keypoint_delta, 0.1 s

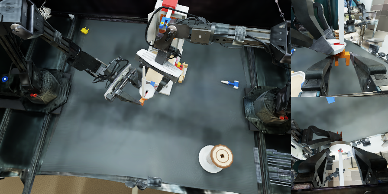R 15 619 281, -28 86 -42, 83 0 -55, 51. L -5 657 263, 82 0 -57, -57 -1 -82, 34. Camera 802, 1 93 38, 100 -1 0

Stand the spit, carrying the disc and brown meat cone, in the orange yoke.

R497498495533502480465501524 L500500500520500528481500472
